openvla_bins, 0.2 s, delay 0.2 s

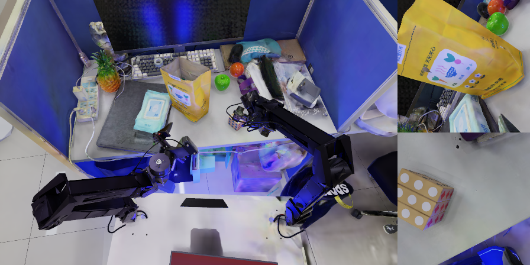R 210 -37 984, 4 8 100, 89 46 -7, 84. L -80 -1 877, 26 -78 56, 48 61 63, 79. Camera 949, -1 -49 -87

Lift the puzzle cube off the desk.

123 117 136 106 133 148 240 146 128 137 137 110 150 225
